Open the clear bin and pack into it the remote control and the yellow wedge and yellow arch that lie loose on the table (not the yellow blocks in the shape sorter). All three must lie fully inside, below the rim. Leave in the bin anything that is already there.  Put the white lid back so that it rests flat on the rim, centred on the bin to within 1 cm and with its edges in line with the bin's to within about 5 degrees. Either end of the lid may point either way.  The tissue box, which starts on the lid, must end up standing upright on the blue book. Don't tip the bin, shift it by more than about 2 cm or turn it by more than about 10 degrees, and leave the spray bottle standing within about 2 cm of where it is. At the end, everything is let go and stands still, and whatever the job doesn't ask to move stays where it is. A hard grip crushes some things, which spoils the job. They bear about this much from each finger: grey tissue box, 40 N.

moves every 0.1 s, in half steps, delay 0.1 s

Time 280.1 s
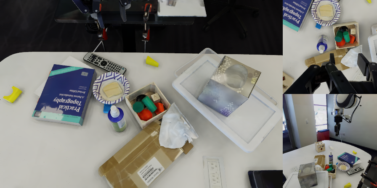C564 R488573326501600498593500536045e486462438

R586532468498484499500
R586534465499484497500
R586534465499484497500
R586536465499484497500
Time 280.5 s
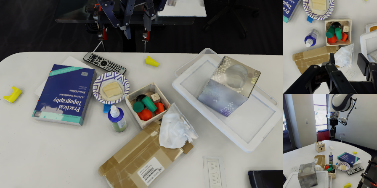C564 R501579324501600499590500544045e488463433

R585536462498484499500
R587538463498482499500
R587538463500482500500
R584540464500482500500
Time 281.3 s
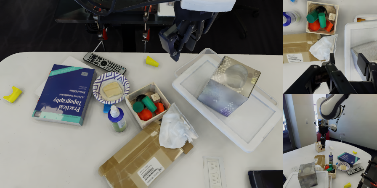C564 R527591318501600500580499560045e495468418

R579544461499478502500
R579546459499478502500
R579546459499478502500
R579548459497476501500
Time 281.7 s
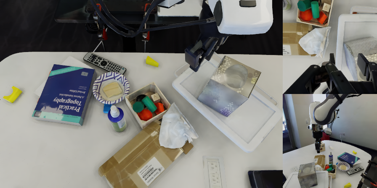C564 R539597315501600501574499567045e500473411

R579548459497476501500
R555534466497482501500
R551532466497484501500
R545528468497484501500
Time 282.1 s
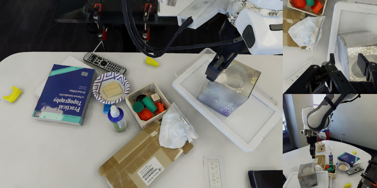C564 R550604312500600501568499573045e504478404

R544526470497484501500
R533518473497488501500
R530516475497490501500
R526514478497490501500
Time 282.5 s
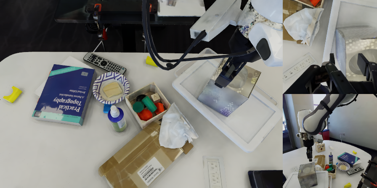C564 R556608310500600501564499577045e507482400

R525512480497490501500
R523512483497490501500
R520510484497490501500
R519510483498492499500
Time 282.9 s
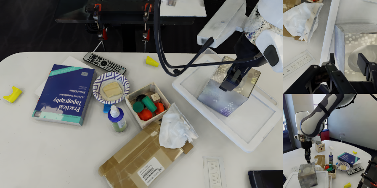C564 R559610309500600501562500578045e509484398

R519508483498492499500
R519508483498492499500
R513506484497492501500
R509502487497494501500
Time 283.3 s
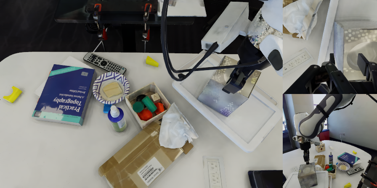C564 R561612308500600501561499580045e510486397

R506500489
R504498489
R501496489
R501496489
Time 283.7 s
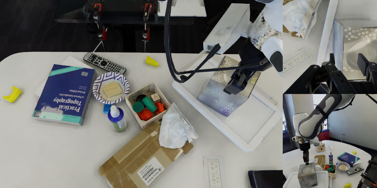C564 R562612308500600501560499580045e510487396

R500498491
R501500494
hold
hold
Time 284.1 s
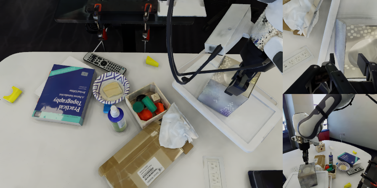C564 R562612307499600500559500581045e510487396

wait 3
R499516502
R499530502
R499540502
R499542502
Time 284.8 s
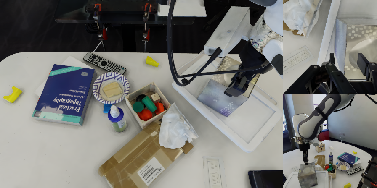C564 R562614307499600500558500581045e511488395

R499536502
R498528499
R498522499
R498518499
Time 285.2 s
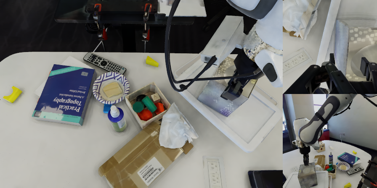C564 R563620307500600500558500581045e511491393

R496518498
R496518498
R496512498
R496508498
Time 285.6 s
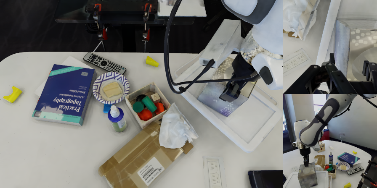C564 R563622308500600500558500582045e512491393

R497502496
R497500496
R497500496
R496500498
R496500498
R496500498
R496500500
hold
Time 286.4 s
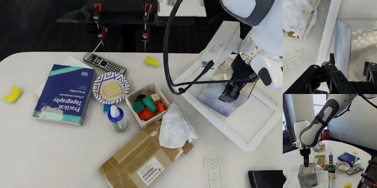C564 R563623307500600500558500581045e512492392

hold
hold
hold
R501500503502502501460
R501500503502502501460
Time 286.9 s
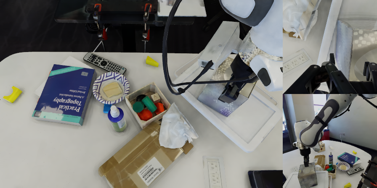C564 R562623307500600500558500581043e512492392

R501500503502502501460
R501500503502502501469
R499500502502500501478
R499500502502500501488
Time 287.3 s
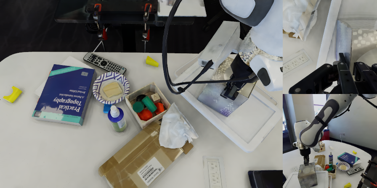C564 R562623307500600500559500581006e512492392

R499500502502500501495
hold
hold
hold
hold
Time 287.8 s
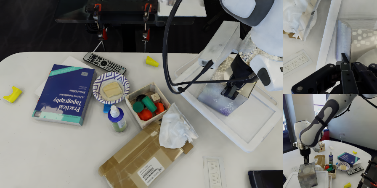C564 R562623307499600500559500581004e512492392

hold
hold
R496470500
R490440501
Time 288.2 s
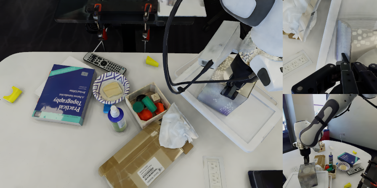C564 R562623307499600501559500581004e512492392

R464426508
R441418516
R444436519
R430452532499494497496
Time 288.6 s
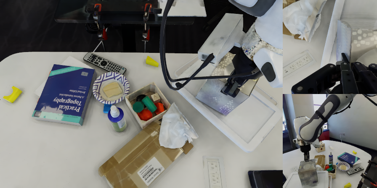C564 R558616306498600501560501580004e510489394

R423466540500492496496
R411476545500488496496
R407478545498488495496
R406482542497486494496
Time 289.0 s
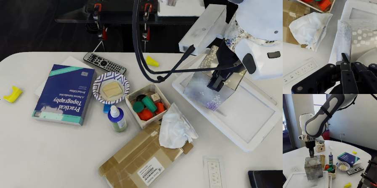C564 R547613309497600502559500581004e505484398

R408484543497486494496
R409486541495484493496
R411488542495484493496
R410488539495484493496
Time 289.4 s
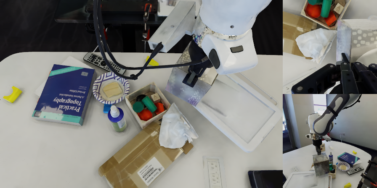C564 R533613312497600503554499584004e500480401

R410490539495484493496
R411490538494482494497
R412490536494482494496
R413490534494482494496
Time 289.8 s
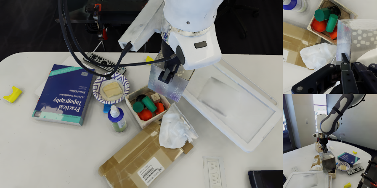C564 R519614316497600503549499587004e495477404

R414490532494484494496
R413492530494484494496
R414492528494484494496
R413494525492482493496
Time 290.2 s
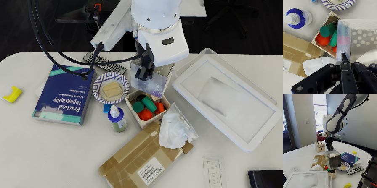C564 R505615319497600504543498590004e490475406

R413494525492482493496
R412494522491482495497
R413494521493484496496
R414494519493484496496
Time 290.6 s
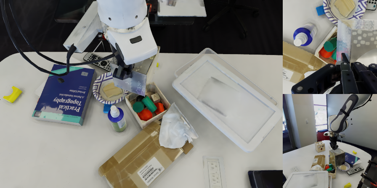C564 R491617321498600504537497593004e486474407

R416496515493484496496
R415496513491482495496
R415498510491482495497
R415502506493484496497
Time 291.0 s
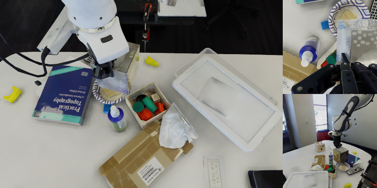C564 R477618323498600504531497595004e482474407

R414506503493484496496
R414510498493486496496
R415514492493486496496
R414518487493486496497
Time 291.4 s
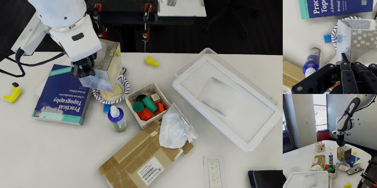C564 R463619324498600504525497597004e477475407

R414520482493486496496
R414522482493488496496
R413524480492490498496
R413526480492490498497
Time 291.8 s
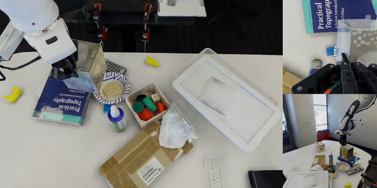C564 R450622324499600504521497598004e472477405

R415530481492490498496
R415534481492492498496
R418538480492492498497
R443530480493494496496
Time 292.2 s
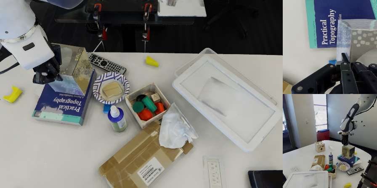C564 R436626324499600503519497598004e467481402

R452534480493494496496
R459534480492494498497
R460534481492496498497
R471526482492496498497
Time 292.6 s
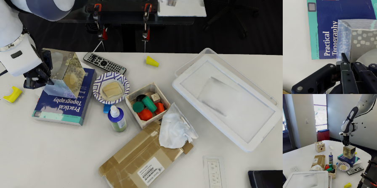C564 R429631323499600504518497598004e463485399

R479526484492496498497
R486524483492496498497
R492524486492496498497
R492522486492496498496
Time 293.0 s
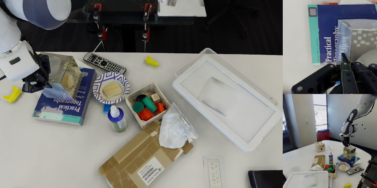C564 R426635323499600504518496598004e461488396

R492520486492496498497
R492518486491496500496
R492518486491496500497
R492516489492496498497
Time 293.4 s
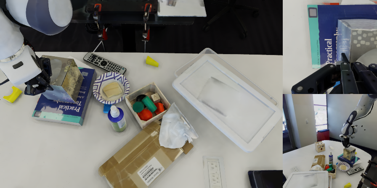C564 R425639323499600504517497598004e460490395

R492510489494496499497
R492504489494496499497
R493498487491496500497
R494496490491496500497
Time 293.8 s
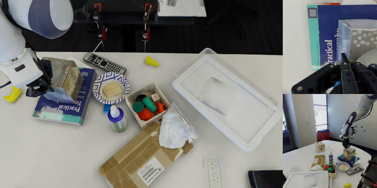C564 R425641323499600504517496598004e459492394

R494496490492496498497
R496496491494496499497
R497498494494498499497
R500498496
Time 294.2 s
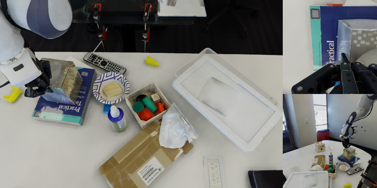C564 R424641322499600502516498599004e459492394

R505500498
R506500501
R507500504
R504500505
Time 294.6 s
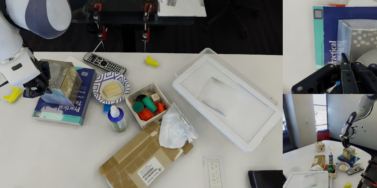C564 R424640321500600500516500599004e458492394

R504500505
R503498504
hold
hold
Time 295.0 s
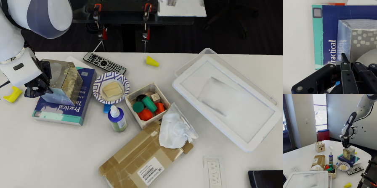C564 R424641321500600500516500599004e458492394

R500496500
R500496500500500500540
R499496502500500500540
R500496500500500500537
R499498502500500500529
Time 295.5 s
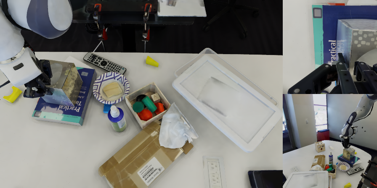C564 R424641321500600500516500599020e458492394

R501498503500500500520
R501500503500500500511
hold
hold
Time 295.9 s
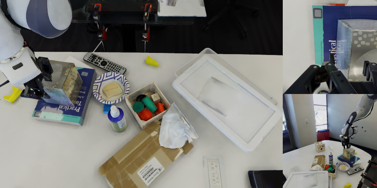C564 R424640321500600500516500599045e458492394

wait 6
R500458500
R500414500
R523390499
R548380504504502497500
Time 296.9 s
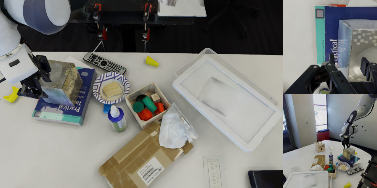C564 R424635320499600498516502599045e460489396

R574406507505504498500
R589434508505508498500
R598464508504512500500
R596480507504516500500
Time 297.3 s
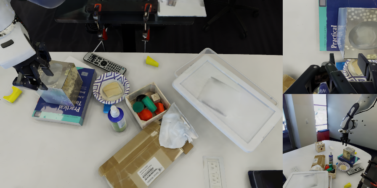C564 R433621319500600498516502599045e465480403

R593490505504518500500
R590490502504520500500
R588492498504522502500
R589492496504522502500
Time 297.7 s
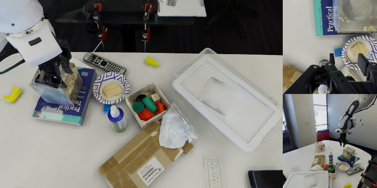C564 R448619319500600499522501598045e471477405

R589492496502522501500
R587492495502522501500
R585494494501522503500
R586494493501522503500
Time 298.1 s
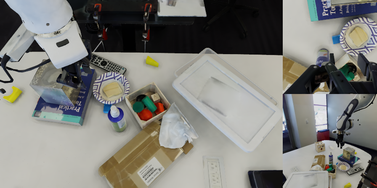C564 R462619318501600500530500595045e476476405

R587496491501522503500
R587498491501522503500
R585498490499522502500
R585500490499522502500
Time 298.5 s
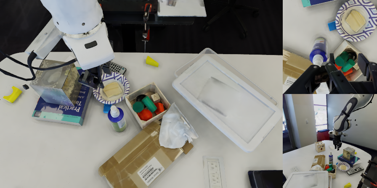C564 R476618318501600501538499593045e481476405

R585500490499522502500
R585502490501522503500
R586502488501522503500
R587504486501522503500
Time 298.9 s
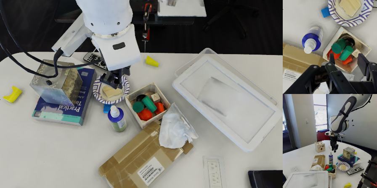C564 R491618317501600501547499588045e486476405

R587506484500522504500
R587508479500522504500
R586510477500522504500
R586514472500520504500
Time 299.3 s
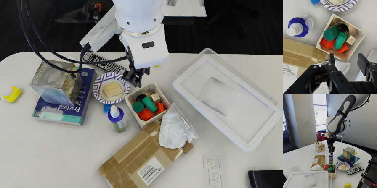C564 R505618318501600501554499584045e490476404

R584518471500520504500
R585522469500520504500
R585524469500522504500
R586524468500522504500
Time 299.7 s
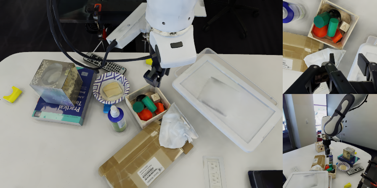C564 R517618317502600500561499580045e495477404

R586524468502520505500
R586524468502520505500
R581524469502520505500
R570524472502518505500
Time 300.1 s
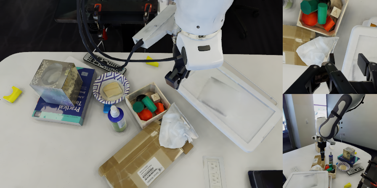C564 R531619316502600499567499574045e500479401

R557524475503516506500
R536520476503512506500
R527520476503510506500
R523518479503510506500
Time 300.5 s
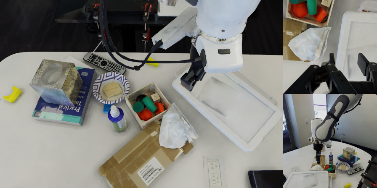C564 R540620315503600499571499570045e503481400

R522518480503510506500
R523516483502508508500
R523516483504508509500
R520516484504508509500
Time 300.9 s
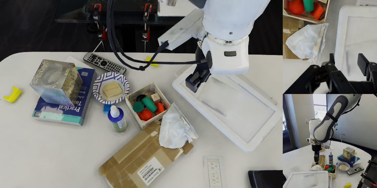C564 R544621314503600499573498568045e505483399

R517516482502508508500
R513518480502506508500
R508516482502506508500
R502516483502506508500
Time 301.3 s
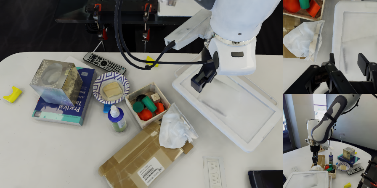C564 R547621314503600499574498567045e506483398

R500514484502504508500
R497514485502504508500
R497514485502504508500
R497514485502504508500
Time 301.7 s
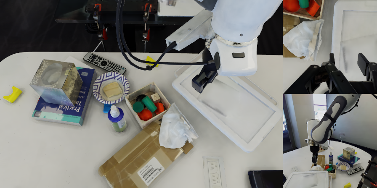C564 R547621313503600499575498566045e506484398

R499512486502502508500
R501510489
R501506494
hold
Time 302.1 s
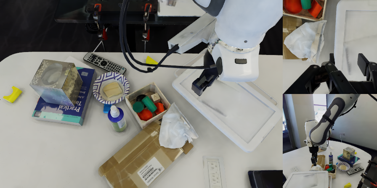C564 R547623312499600501575500566045e508486397

hold
R497496501
R498496504
R500496504
R500496504
R500496504
R500496504
R500496504
R500496504
R500518504
R500542504
R500564504
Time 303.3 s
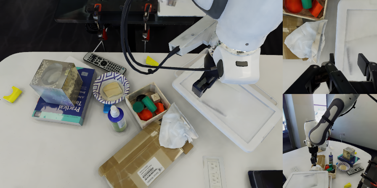C564 R547624311499600501576500565045e509487396

R501582503
R504568497
R504566493
R506558489
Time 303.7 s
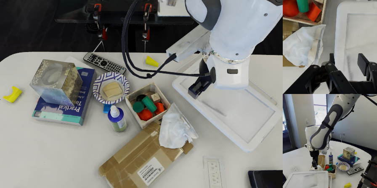C564 R546632314498600503575500566045e510490393

R506554485495502497500
R507542483495502497500
R505540482
R506536481
